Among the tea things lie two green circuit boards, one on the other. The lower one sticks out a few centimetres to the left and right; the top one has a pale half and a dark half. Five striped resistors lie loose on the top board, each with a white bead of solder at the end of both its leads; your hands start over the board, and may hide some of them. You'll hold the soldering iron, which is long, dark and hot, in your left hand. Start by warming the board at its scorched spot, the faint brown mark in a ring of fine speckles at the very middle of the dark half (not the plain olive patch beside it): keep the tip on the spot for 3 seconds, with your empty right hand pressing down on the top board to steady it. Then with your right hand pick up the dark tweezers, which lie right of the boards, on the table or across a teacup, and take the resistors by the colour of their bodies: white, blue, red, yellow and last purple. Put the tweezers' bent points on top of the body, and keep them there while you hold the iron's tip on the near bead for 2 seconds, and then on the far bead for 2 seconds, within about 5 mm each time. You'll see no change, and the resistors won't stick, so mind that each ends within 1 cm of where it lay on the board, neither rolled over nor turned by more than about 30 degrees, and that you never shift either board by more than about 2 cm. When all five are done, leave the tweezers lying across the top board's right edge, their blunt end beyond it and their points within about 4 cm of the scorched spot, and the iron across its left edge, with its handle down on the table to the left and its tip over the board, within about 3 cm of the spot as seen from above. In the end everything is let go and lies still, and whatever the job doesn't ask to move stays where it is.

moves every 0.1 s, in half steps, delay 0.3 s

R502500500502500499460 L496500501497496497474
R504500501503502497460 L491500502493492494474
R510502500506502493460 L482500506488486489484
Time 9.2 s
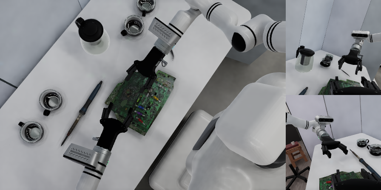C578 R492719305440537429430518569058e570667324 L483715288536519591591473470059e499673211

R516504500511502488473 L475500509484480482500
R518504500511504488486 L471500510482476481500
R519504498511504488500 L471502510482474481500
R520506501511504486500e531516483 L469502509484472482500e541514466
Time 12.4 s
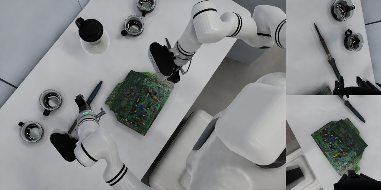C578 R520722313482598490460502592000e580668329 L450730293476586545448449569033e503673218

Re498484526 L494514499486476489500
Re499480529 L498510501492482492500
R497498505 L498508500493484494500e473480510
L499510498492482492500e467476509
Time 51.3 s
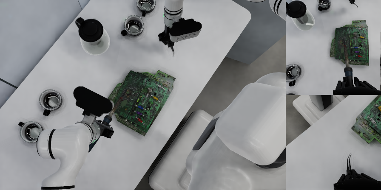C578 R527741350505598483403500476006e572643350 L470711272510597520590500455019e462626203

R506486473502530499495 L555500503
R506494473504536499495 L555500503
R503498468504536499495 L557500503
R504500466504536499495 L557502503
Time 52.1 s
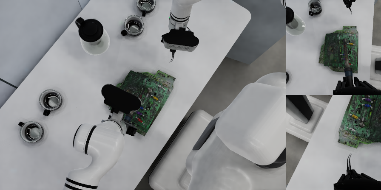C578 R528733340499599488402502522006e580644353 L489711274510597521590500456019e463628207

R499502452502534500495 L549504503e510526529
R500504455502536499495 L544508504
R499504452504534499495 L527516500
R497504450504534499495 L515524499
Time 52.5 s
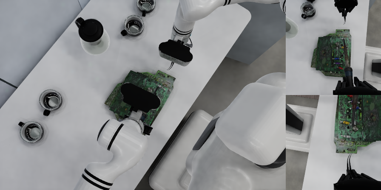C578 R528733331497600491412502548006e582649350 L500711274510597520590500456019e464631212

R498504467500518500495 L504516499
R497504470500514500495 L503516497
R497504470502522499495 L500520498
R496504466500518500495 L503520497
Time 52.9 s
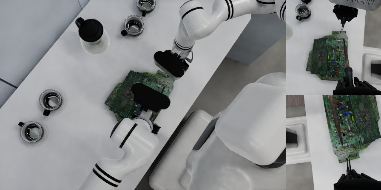C578 R528734323496600494425501566006e581654346 L503714275510597520589500455019e465634214

R495508476502512500495 L502518499
R500512484500508500495 L502516499
R499512485500504500495 L500514498
R498512489500506500495 L500514498
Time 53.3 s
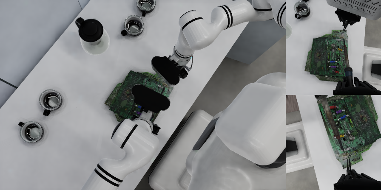C578 R528735319496600497435500576006e579657343 L503717275510597521589500455019e465636214

R498508491 L500510498
R499510496 L502508499
R499512498 L500510498
R499510496 L501510496
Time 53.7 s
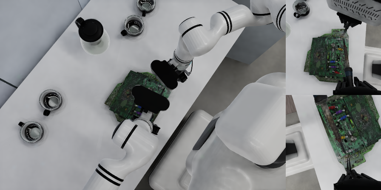C578 R528737317496600497438500578006e579659341 L503720275510597521589500455019e466638213

R497506495 L501506496
R499502498
R499502498
hold
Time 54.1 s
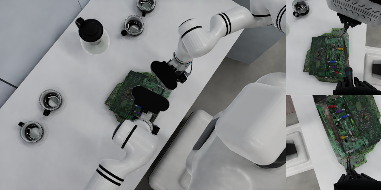C578 R528739317496600497438500579006e579659341 L503721275510597521589500455019e466639213

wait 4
R498502500503500497495 L502502500
R497502497506500493495 L502506500
R495504497505500495495 L500510500
R497508497505500495495 L500512500
R498508500 L500510500
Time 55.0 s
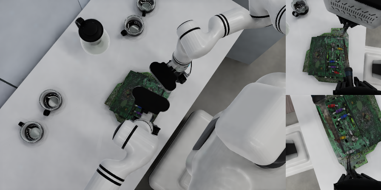C578 R528740317498600499438500579006e577659340 L504722274511597520589500455019e466639213

R498506500 L500508500
R500504502 L500506502
hold
hold
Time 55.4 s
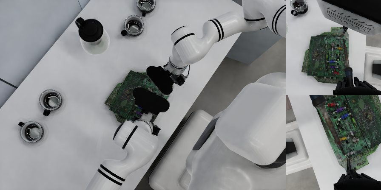C578 R527741316500600501438500579006e574659338 L503724274511597520589500455019e467640213

hold
hold
hold
hold
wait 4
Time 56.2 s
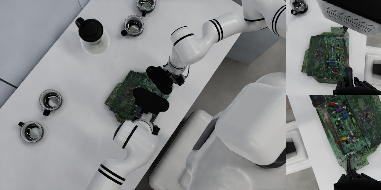C578 R527741316501600501438500579006e574660338 L504724275511597520589500455019e467640213

hold
hold
hold
hold
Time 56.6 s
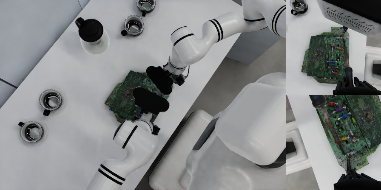C578 R527741316501600501438500579006e574660338 L504724275511597520589500455019e467640213

hold
hold
hold
hold
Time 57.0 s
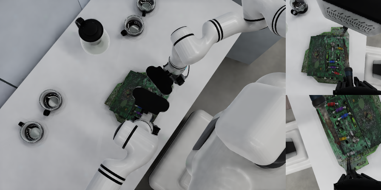C578 R527741316501600501438500579006e574660338 L504724275511597520589500455019e467640213

hold
hold
hold
hold
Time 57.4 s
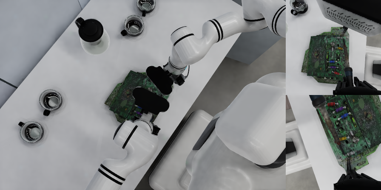C578 R527741316501600501438500579006e574660338 L504724275511597520589500455019e467640213

hold
hold
hold
L500494500
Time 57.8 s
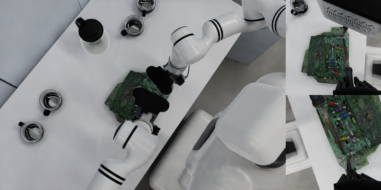C578 R527741316501600501438500579006e574660338 L504724275511597520589500455019e467640213

L500488500
L494486499
L486488497
L474490504
L468494513
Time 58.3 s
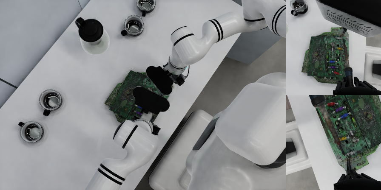C578 R527741316501600501438500579006e574660338 L503723275511597520589500455019e467639213

L476496513
L485500513
L488502518
L487502520
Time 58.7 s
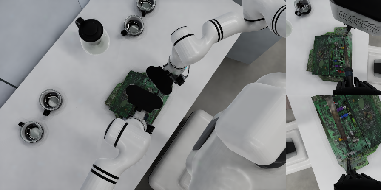C578 R527741316501600501438500579006e574660338 L498721276510597520589500455019e466638213

L497500514
L500502508
L503504507
L501508504
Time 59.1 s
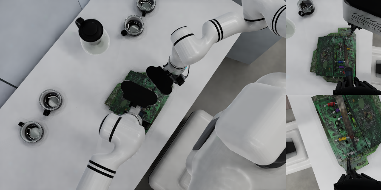C578 R527741316501600501438500579006e574660338 L496722279510597520589500455019e466637214

L500512500
L500508498
L500506498
L500506498
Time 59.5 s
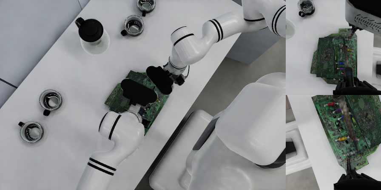C578 R527741316501600501438500579006e574660338 L496723280510597521589500455019e466638215

L500506498
L500506498
hold
hold
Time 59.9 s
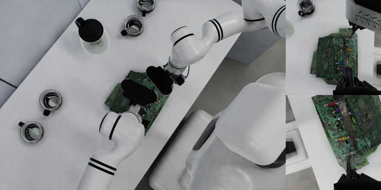C578 R527741316501600501438500579006e574660338 L496724280510597520589500455019e467639215

hold
hold
hold
hold
hold
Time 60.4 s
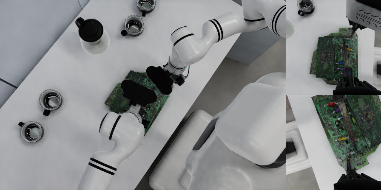C578 R527741316501600501438500579006e574660338 L496725280510597520589500455019e467639215

hold
hold
hold
hold
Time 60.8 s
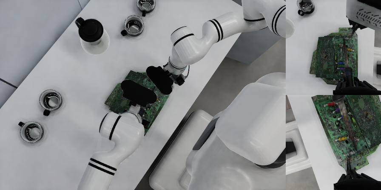C578 R527741316501600501438500579006e574660338 L496725280510597520589500455019e467639215

hold
hold
hold
hold
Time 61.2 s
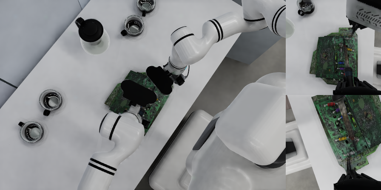C578 R527741316501600501438500579006e574660338 L496725280511597520589500455019e467639215

hold
hold
hold
hold
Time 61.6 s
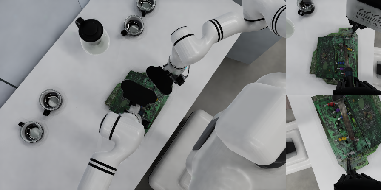C578 R527741316501600501438500579006e574660338 L496725280511597520589500455019e467639215

hold
hold
hold
L500496500
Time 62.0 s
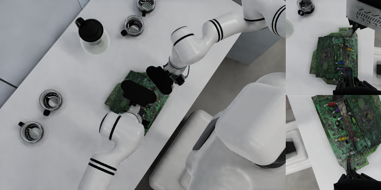C578 R527741316501600501438500579006e574660338 L496725280511597520589500455019e467639215

L502492500
R500492500 L502484500
R500482500 L500476502
R491480494 L493476488
R486482489 L486480474
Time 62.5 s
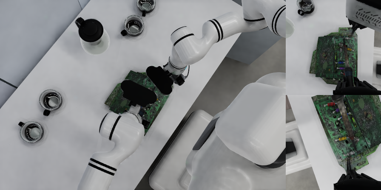C578 R527741317501600501438500579006e574659338 L496724280511597520589499455019e466638214

R472488471 L477486451
R459492455 L470490437
R461494458 L472494444
R457496455 L474496447
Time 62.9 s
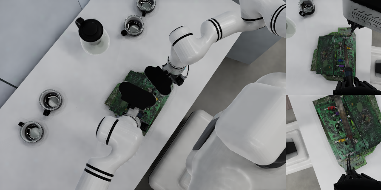C578 R525738314501600501439500579006e570659337 L494720275511597521589500454019e465636209

R453498454 L476496445e507498436
R454496450 L474500445e508500438
R472498469 L485502466
R477502476e472480496 L490502479
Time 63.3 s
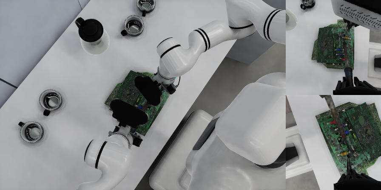C578 R516737305501600501439500579006e562658331 L489719263511597521589500454019e464633197

R476504478e468476495 L493502484
R474500479 L492504480
R481502483 L493502484
R489506485 L497506493
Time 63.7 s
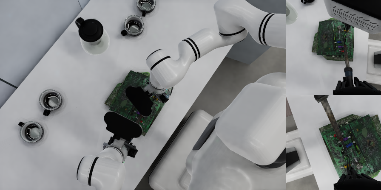C578 R511738299501600501438500579006e555656327 L486720257510597520589500455018e466633190

R494508490 L500510500
R497510495e490484508 L503512503
R499510498e489482510 L501512502
R495508505 L501512502
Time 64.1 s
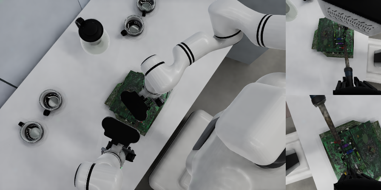C578 R509739297501600501438500579006e552654326 L485721256510597520589500455018e466633187

R497506505 L500508500
R498506501 L500504498
R500506500 L500504500
R500504498e492486508 L500506500
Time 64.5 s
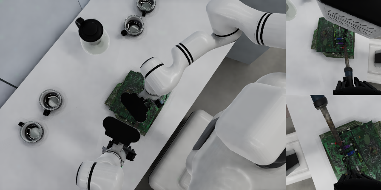C578 R509741297501600501438500579006e551652326 L485723256511597520589500455018e467635188

R500504498e489482510 L500504500
hold
hold
hold
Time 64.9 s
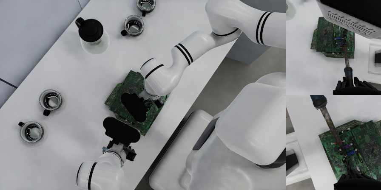C578 R509742297501600501438500578006e550651327 L485724256510597520589500455018e467635188

hold
hold
hold
hold
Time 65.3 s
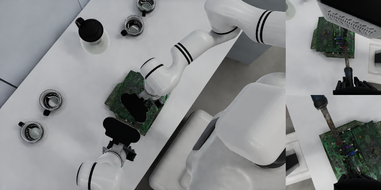C578 R509742297501600501438500579006e550651327 L485724256511597520589500455018e467635187

hold
hold
hold
hold
